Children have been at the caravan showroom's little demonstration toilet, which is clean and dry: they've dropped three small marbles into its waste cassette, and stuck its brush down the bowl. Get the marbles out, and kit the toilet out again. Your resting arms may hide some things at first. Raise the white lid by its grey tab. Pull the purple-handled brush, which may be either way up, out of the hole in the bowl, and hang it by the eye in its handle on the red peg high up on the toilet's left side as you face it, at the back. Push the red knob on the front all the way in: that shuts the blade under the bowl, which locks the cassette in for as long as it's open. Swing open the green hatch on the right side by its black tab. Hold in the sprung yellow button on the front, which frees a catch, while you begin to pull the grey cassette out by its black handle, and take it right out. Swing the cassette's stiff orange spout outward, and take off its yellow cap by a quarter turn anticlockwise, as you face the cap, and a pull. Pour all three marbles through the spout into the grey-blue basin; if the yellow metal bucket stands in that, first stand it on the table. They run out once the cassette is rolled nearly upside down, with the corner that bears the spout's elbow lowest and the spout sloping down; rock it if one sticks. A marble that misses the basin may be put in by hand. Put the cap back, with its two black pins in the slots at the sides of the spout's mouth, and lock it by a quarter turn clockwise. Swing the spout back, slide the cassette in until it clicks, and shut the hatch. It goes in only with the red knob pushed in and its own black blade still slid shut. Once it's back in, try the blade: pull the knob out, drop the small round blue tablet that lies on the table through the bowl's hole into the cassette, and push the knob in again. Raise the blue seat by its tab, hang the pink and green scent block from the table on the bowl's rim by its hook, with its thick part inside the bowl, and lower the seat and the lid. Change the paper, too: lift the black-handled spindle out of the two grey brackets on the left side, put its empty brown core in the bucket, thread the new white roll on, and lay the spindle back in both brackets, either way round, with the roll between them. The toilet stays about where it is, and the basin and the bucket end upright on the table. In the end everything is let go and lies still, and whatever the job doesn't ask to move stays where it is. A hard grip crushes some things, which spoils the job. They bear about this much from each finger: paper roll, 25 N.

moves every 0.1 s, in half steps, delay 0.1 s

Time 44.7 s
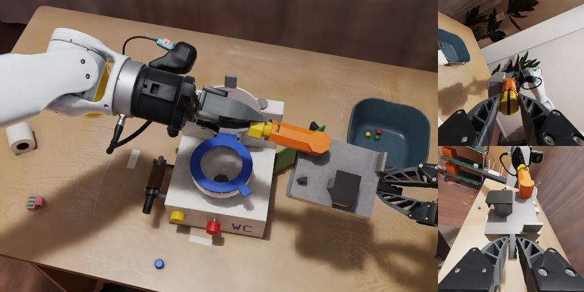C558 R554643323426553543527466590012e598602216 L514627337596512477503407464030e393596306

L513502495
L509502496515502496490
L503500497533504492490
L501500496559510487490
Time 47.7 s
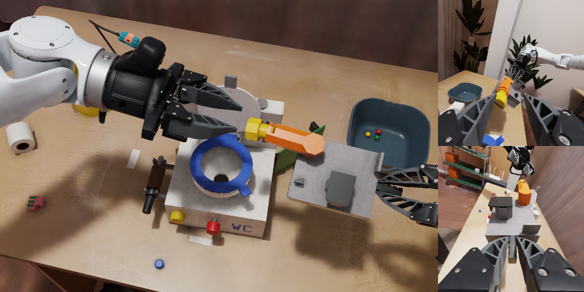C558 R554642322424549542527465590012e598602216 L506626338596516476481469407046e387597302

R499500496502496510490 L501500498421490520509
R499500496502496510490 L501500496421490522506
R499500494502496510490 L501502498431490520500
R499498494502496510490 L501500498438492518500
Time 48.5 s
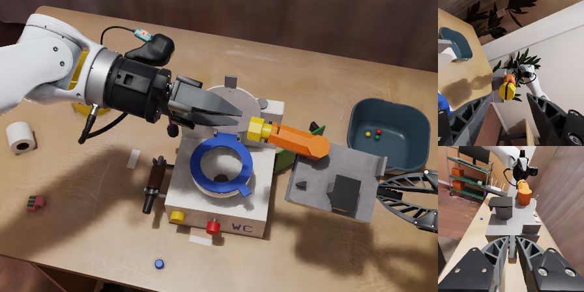C558 R553641321417538540527465590012e597605216 L506625337595515473505407464057e388598302

hold
hold
L514502498500500500496
L526502495502502500500
L533504494501504498494
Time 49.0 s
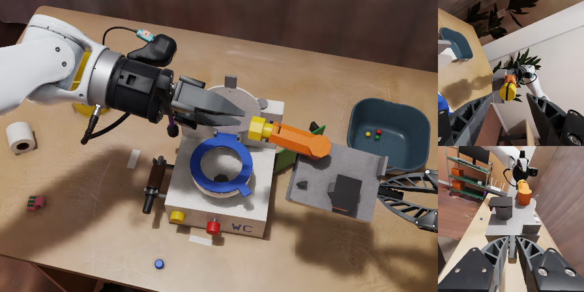C558 R554641321417538540527465590012e597605216 L506625338595515474505407464057e388598303

L536506495
L528506495
L519504495
L508504498500500500474
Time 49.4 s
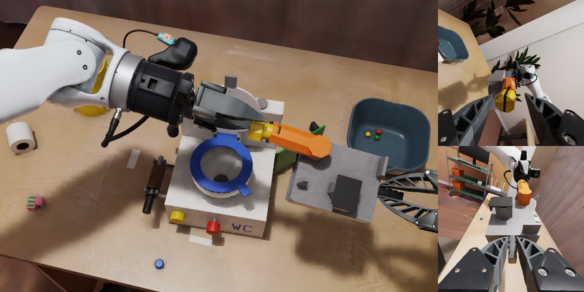C558 R554641321417538540527465590012e597605216 L513626336595514472503407463051e392599305

L504502499500500500474e501492504
L500502500500500500486e500490502
L500500500500500502495
L500500500500500500495
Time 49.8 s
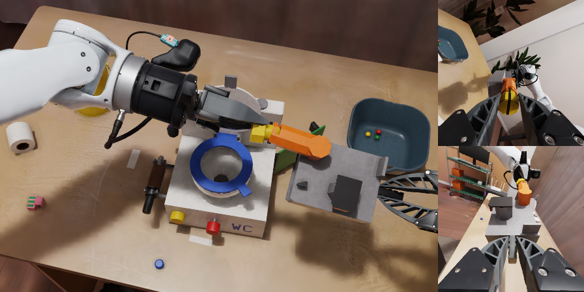C558 R554641321417538540527465590012e597605216 L514626336595515472503407463030e393598306

L500500500500500500495
L500502500500500500505
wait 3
L500500502497502503500
L500500502491506506500
L502500501488508509500
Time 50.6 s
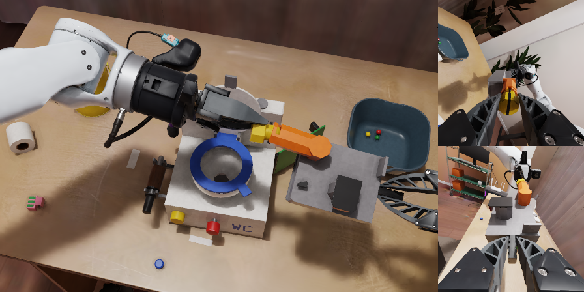C558 R554641321417538540527465590012e597605216 L514626336594515471504407464030e394598306

L503500503486508510500
L503498503488508509500
L501498504489508507500e523474517
L502500501495504503500e518472514
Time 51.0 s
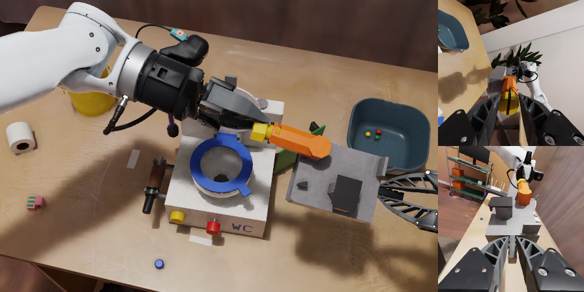C558 R554641321417538540527465590012e597605216 L514626336592518464508404473030e398596309

L502502501
L506500499
L508500498
L510500498e510482508
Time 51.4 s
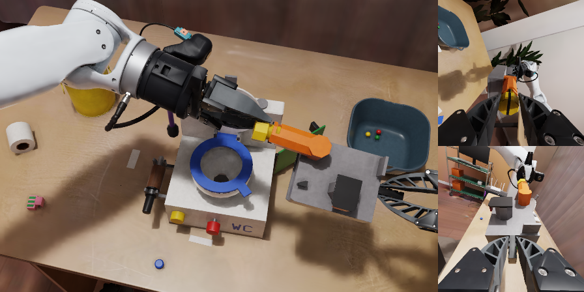C558 R554641321417538540527465590012e597605216 L515626336591518463509404474030e400593310

L509500496e512478507
L507500496
L505500497
L505498497
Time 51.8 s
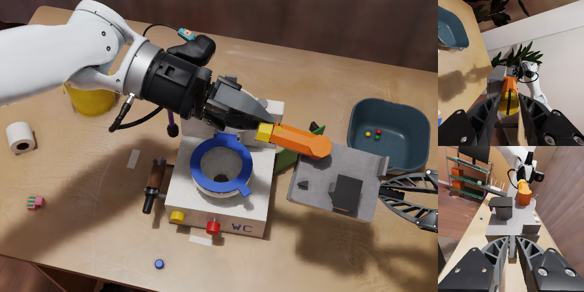C558 R554641321417538540528465590012e597605216 L516627336591519463509404474030e401591311

L503498497
L503498497
L503498497
L503498497
L503498497
L503498497
L503498497
L503498497498502500490
L503498495
L503498495
L503498497
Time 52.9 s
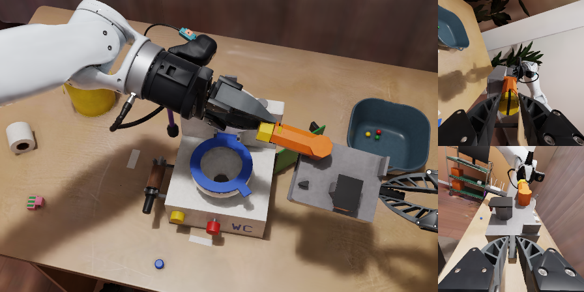C558 R554641321417538541528465590012e597605216 L516627336591519463509404474030e401591311

L501498498
L501498496510502498490
L503498495517504496490
L501496496525506492490
R496500501 L501496498531506490490
R496500501 L501496498538506488490
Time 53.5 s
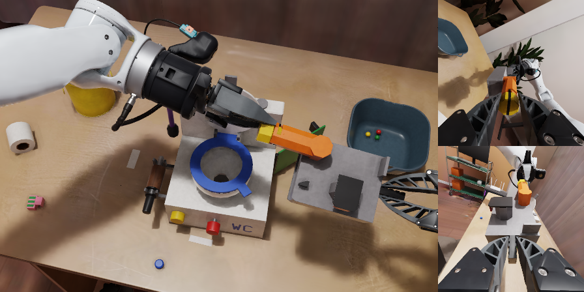C558 R554641321417539541528465590012e597605216 L517627336591521463505409460030e401590311

L501494498544508487490
R496498499 L499494496550510485490
R496498499 L499496496556510484490
L499494496565512481490
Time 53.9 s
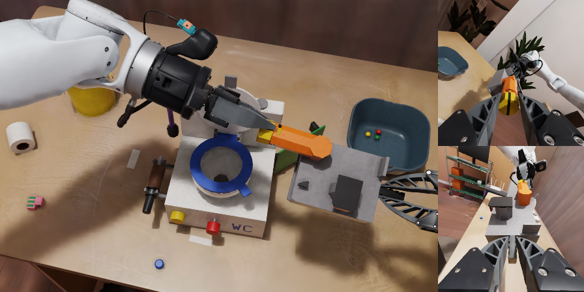C558 R554641321417539540528465590012e597605216 L517627336591524466493429430030e399590310

L499496496571512480490
L499496496569512478490
L499496496565512481490
L500496498563510482490
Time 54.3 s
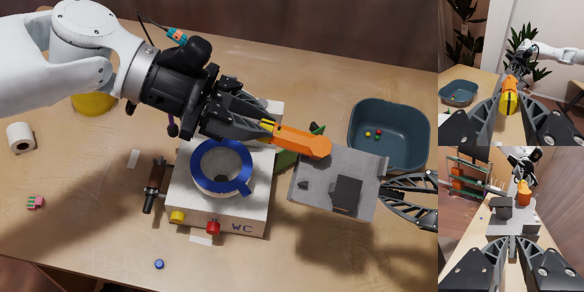C558 R554641321417538541528465590012e597605216 L516626335592527471477475406030e396589309

L501496498562510482490e482516488
L500498498550508485490e485520489
L501496498540506486490
L501498498523502492490
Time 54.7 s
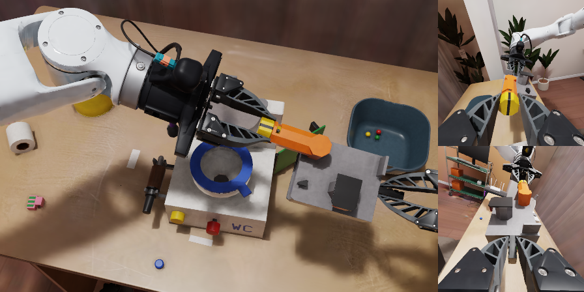C558 R554641321417538541528465590012e597605216 L516626335593527476470519406030e393591307

hold
hold
hold
hold
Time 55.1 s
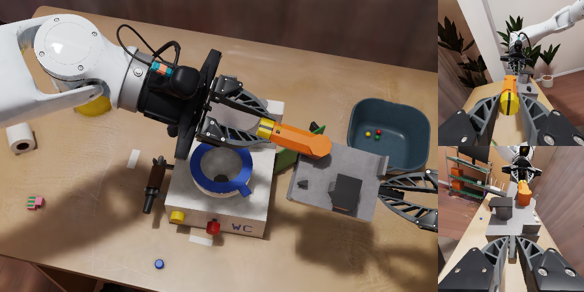C558 R554641321417538541528465589012e597605216 L516626335594526477470525408030e392591306

L502498500500500500517
L502498500500500500517
L500498500500500500512
hold
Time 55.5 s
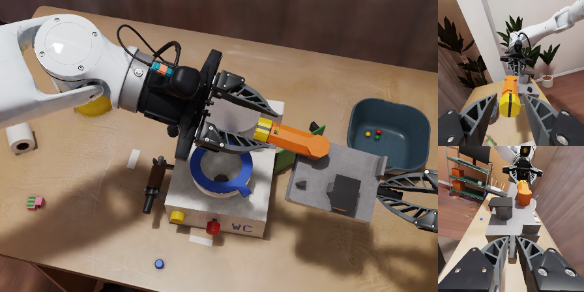C558 R553641321417538540527465590012e597605216 L516626335594526477470525408044e392591306

hold
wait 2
L473494507501498504500
L446488514503496505500
R502496500498500490490 L451500517522476536517
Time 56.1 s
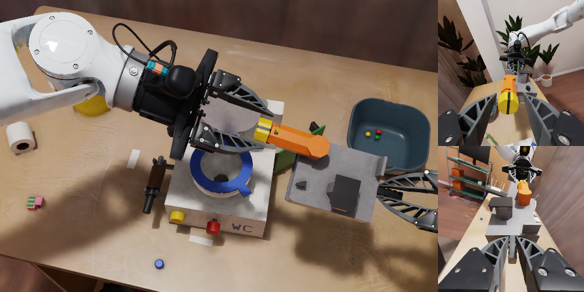C558 R553641321417538540527465590012e597604216 L513625335593528477470525408046e390590305

R501490498495502481490 L468518510538460567517
R500474498494504469490 L532516490534468570516
R500468498494506460490 L584528489523474564509
R498468500495504466490 L578532488511490536505e601492563
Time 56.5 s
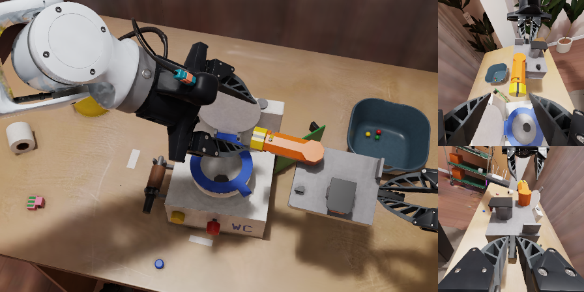C558 R554641320423551539525467591012e598601215 L509630340577563507482532407065e387581303

R498474499495502474490 L549526498504502509500e553518530
R496482501499500488490 L513520517
R497486503 L503504518
R500494502 L501490537
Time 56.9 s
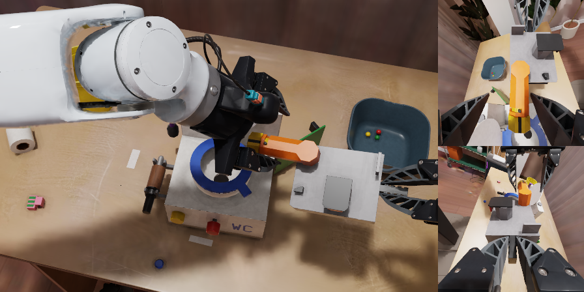C558 R554637319435566539520466592012e599597215 L521635338566574512480533408069e402581312

R500496502 L506484548
R500496502 L519478557
L531474556
L544472542
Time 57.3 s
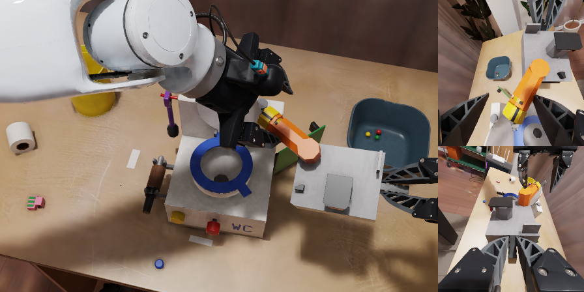C558 R554636320435565539521465592012e599597215 L523632347565575512479533408070e407579313

L554472532
L558476510
L561480495
L558486477
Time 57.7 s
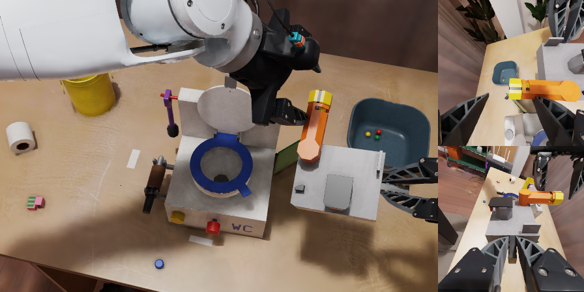C558 R554636320435565539520466592012e599597215 L532628352565575513480533408070e416577316

L553490466e539512507
L539498457e524516504
L530506449
L518508456
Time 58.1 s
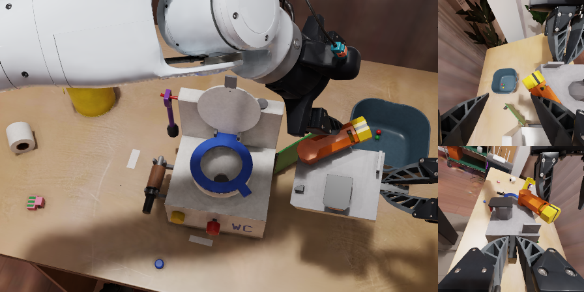C558 R554636320435565539520466592012e599597215 L542626346565574514481534408070e423578318

L511508464
L489486482
L472464489
R506522509497502503490 L433470482494502501500e439468487
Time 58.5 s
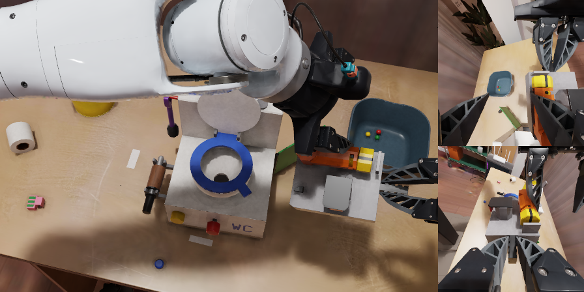C558 R554636320435565539520465592012e599598216 L543625340565574513480534408070e422579317

R512544515492502508490 L404488473493504504500e412472477
R516576523487504514490 L386512467492504508492
R520594528484506517490 L384526459490504509492
R515604527482504517490 L386540457490504509491
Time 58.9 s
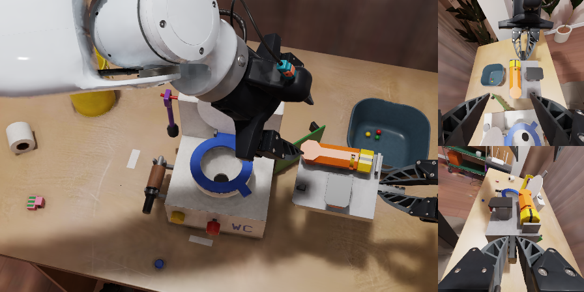C558 R556647323432563536524472593012e597606221 L524624334563577506476527407066e406575313

R512602530482504519490 L388546458490502509495
R504602530480504520490 L395558459488498509493
R501604529478504518490 L397566462490496511495
R492604525481504515490 L406580462488494511492
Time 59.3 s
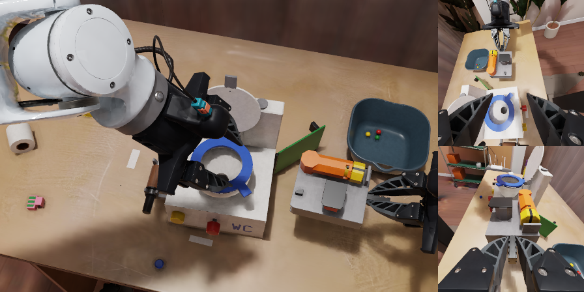C558 R558668329424558530529489595012e591619233 L501634325558582501474519405056e389578303

R488604526485504512490 L412588463488492511494
R486586518491502506490 L421600465488488511492
R485564514e479510538 L431606466488486511495
R493532506e495496520 L443614469488484511494
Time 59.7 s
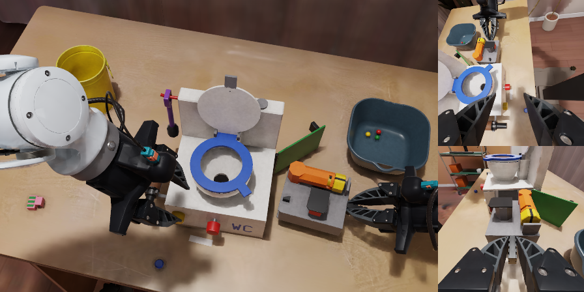C558 R556686334421555527531498595012e584626244 L484652319551586499480511403047e378583295

R500512498 L450618474490482511500
L458624474490480511500
L465628476490480511500
R503502497 L474618480490480509500e512552505
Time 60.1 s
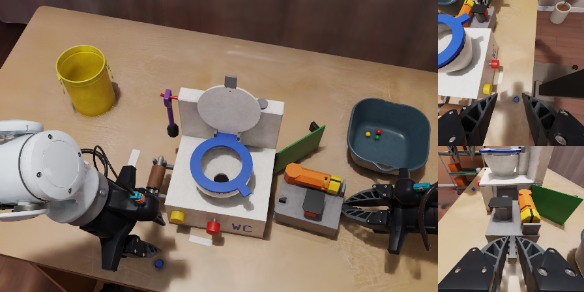C558 R555689334421555527531498595012e583626246 L475676315545589501493505400042e376589292

L481610482490482509500e514554507
Re505490505 L488564486493490506500
Re505490505 L496522491
hold
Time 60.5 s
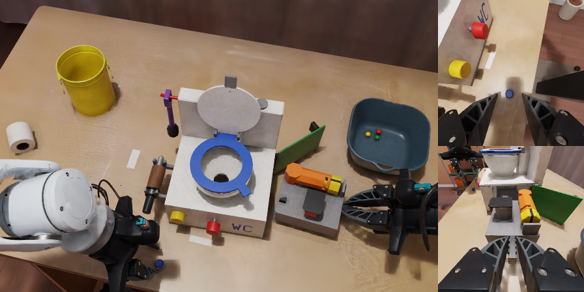C558 R555689334421555527531499595012e584625246 L472693313541591501502500400042e378597293

hold
hold
hold
hold
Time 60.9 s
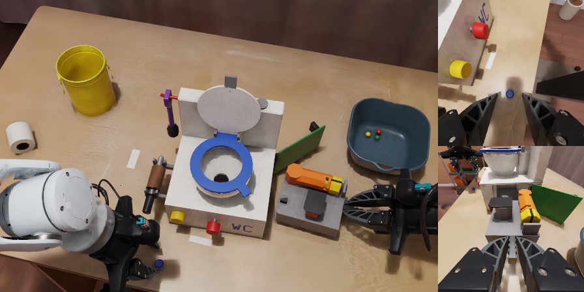C558 R555689334421555527531499595012e584625246 L472693313541591501503500400042e378597293

hold
hold
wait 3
R495502503498496500490
R489504507498494500490
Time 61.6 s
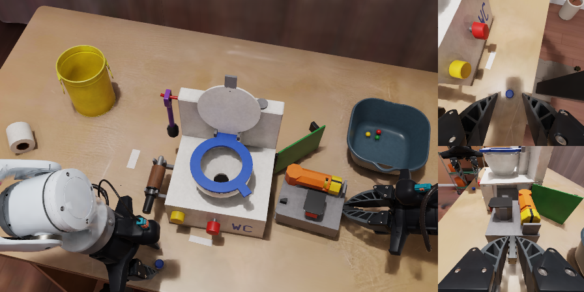C558 R555689334421555526531499595012e584625247 L472693313541591501503500400042e378597293

R488502509
R489502507500496502490
R489504505500494502490
R487504505499494502490
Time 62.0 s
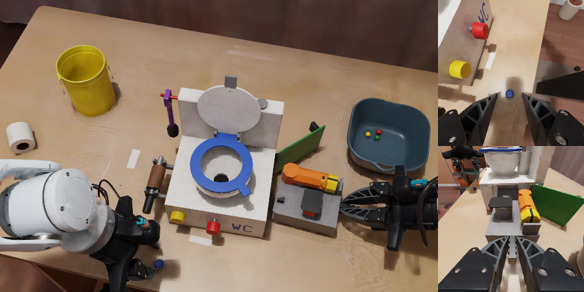C558 R554690336420555524528499596012e582625250 L472693313541591501503500400042e378597293

R485502506e495490520
R485500508500496500490e498488517
R488504503
R487502505500496502490
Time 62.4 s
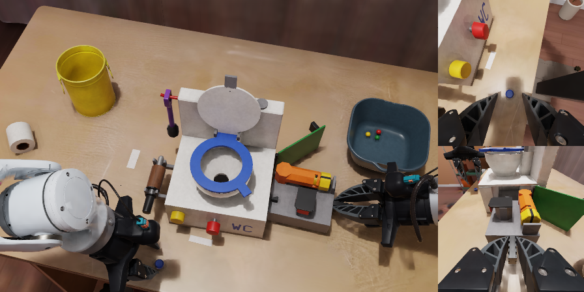C558 R551690337419554521525500597012e581624254 L472693313541591501503500400042e378597293

R485502504
R485500506500496502490
R487500505
R483500506500496500490e496490517
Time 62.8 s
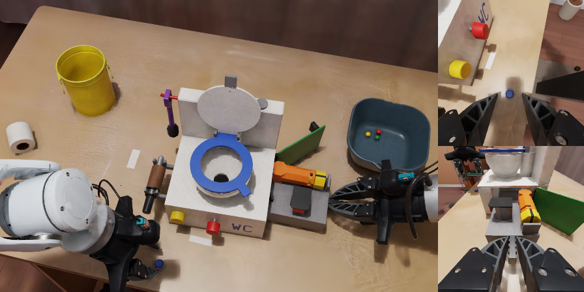C558 R549690338418553520523499597012e579624256 L472693313541591501503500400042e378597293

R488502503e498488515
R496502499
hold
hold
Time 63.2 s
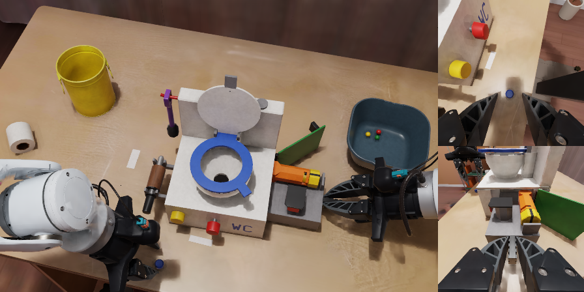C558 R547691339417553518521499598012e579623258 L472693313541591501503500400042e378597293

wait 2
R491502504498496500490
R483502506
R462500514500494502490
R448502515500494502490
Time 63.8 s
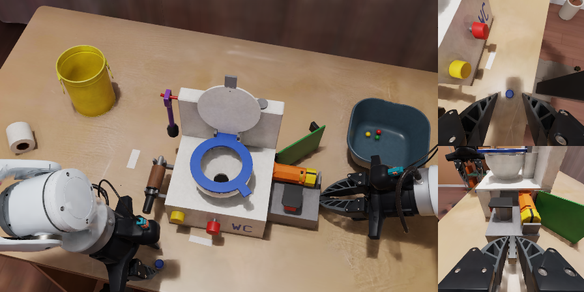C558 R546691339417553517520500598012e578623259 L472693313541591501503500400042e378597293

R432500515
R427500514
R425500513
R423500514
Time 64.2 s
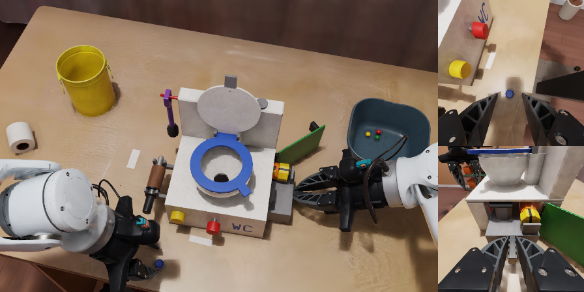C558 R532691342416553515518500598012e575624261 L472693313541591501503500400042e378597293

R427500513
R433500511
R450500507
R464498505
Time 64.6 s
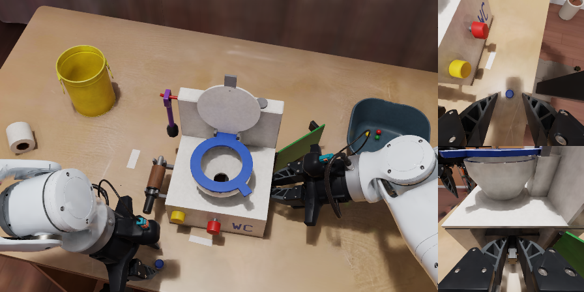C558 R519691345416553515517500598012e573626262 L472693313541591501503500400042e378597293

R478500504
R482500503
R488502501
R492502500
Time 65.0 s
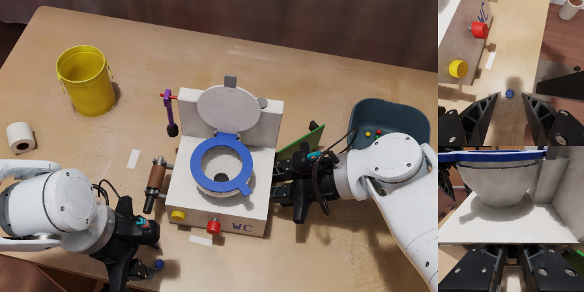C558 R515691346416553515517500598012e572626262 L472693313541591501503500400042e378597293

R502500500
R508500498
R506502499
R504502499
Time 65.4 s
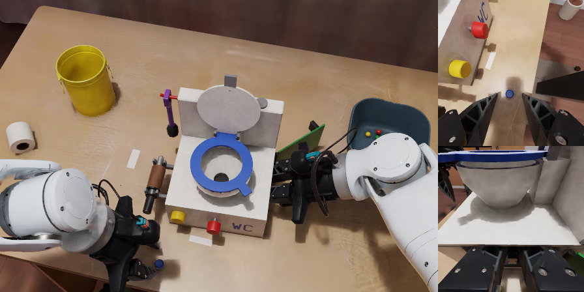C558 R515690346416553515517500599012e572626262 L472693313541591501503500400042e378597293

R504502499
R504502499
R504502499
R504502499
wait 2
R500502500
R498502500
R498500500500500500517
R500500500500500500517
R500502498500500500513
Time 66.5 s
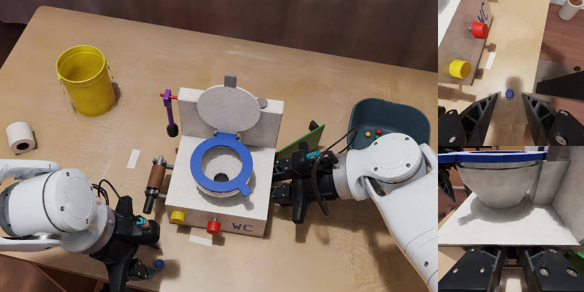C558 R515690346416552515517500599014e572626263 L472693313541591501503500400042e378597293

hold
hold
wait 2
R515492496
R531482494
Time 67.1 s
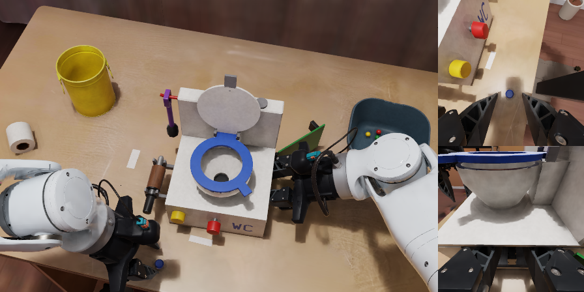C558 R515690346416552515517500599027e573626262 L472693313541591501503500400042e378597293

R558448500497510488496
R572420506496520476500
R577400534494532460485
R572402556484542446487
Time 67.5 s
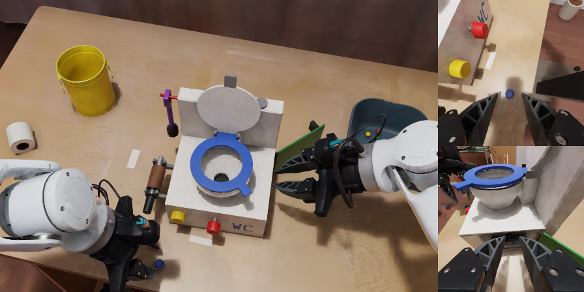C558 R528680346426563521529502596021e580620258 L472693313541591501503500400042e378597293

R549432593479544443482
R531472620473546445488
R504520606477534460500
R495546584485522473500
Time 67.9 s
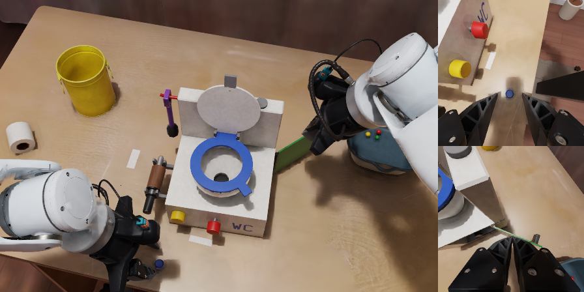C558 R538672365464590526559501581000e576609270 L472693313541591501503500400042e378597293

R502558541490512486500
R499542513497504497500
R524522479498500499500
R536510454498496500500
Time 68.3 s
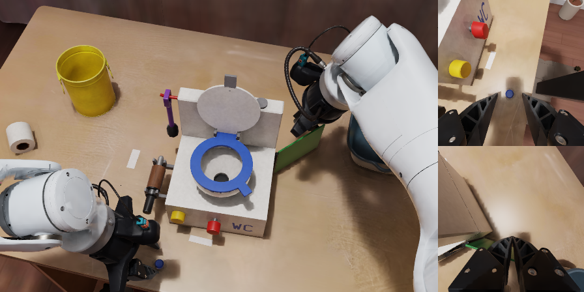C558 R538680373474594523565499576000e564608281 L472693313541591501503500400042e378597293

R540502430500488502500
R533504411503480505500
R506504403510476514500
R487506402514478523500
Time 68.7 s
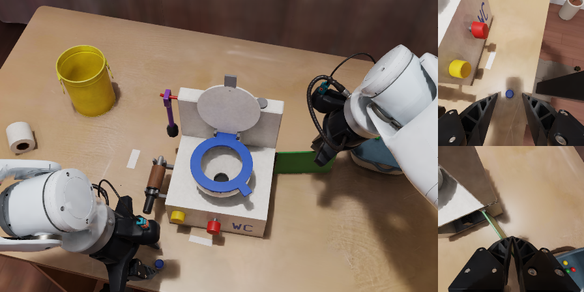C558 R544681358469592523556499583000e578610268 L472693313541591501503500400042e378597293

R456506410514480530500
R440506420514482531500
R430506446514488530500e512536441
R435508465510496524500e500536459
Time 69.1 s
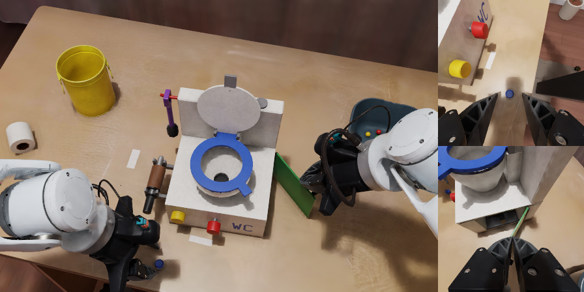C558 R535681342447580527544499590000e588615250 L472693313541591501503500400042e378597293

R444504483507498519500
R456502491503498514500
R468500498502498508500
R473500499501498506500
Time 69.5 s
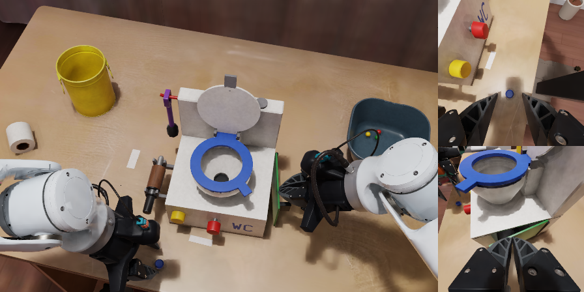C558 R526682339438572530543499590000e588619245 L472693313541591501503500400042e378597293

R497490486
R514480474
R519472452489528515514
R512466435479556530509
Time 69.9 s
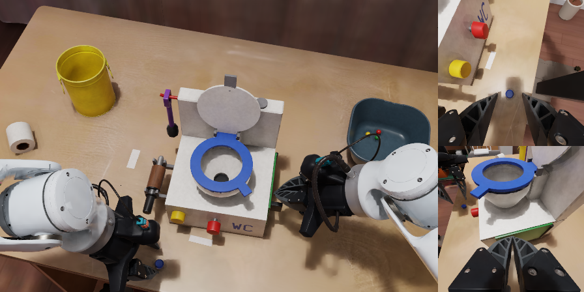C558 R525680337436571531543500590000e589619243 L472693313541591501503500400042e378597293

R495480425471568540517
R478488429469574547510
R459504436468574552518e491514401
R446514444471572555513e478526413
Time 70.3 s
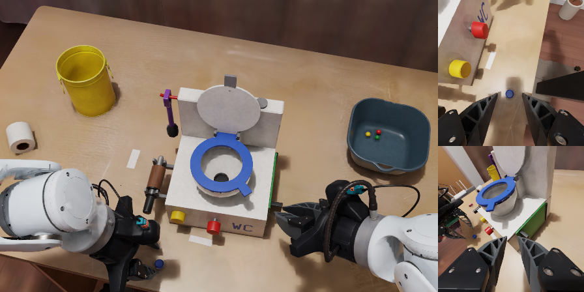C558 R524673326438559551576531557019e593617222 L472693313541591501503500400042e378597293

R425524455475570562516
R411536461476568566510
R412536471482556558505
R418536478485542547500
